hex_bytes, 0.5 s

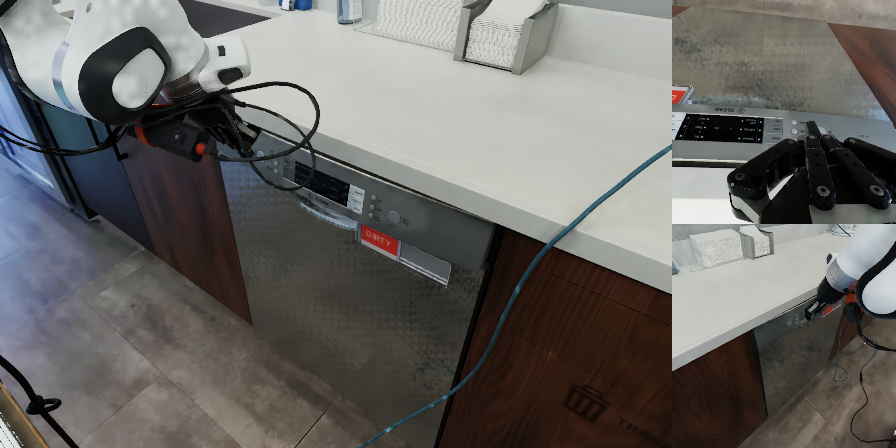R -157 386 662, 25 89 38, -84 0 55, 0. Camera 337, -1 63 77, 100 1 0

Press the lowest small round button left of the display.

81D79AA488117BD802FEE
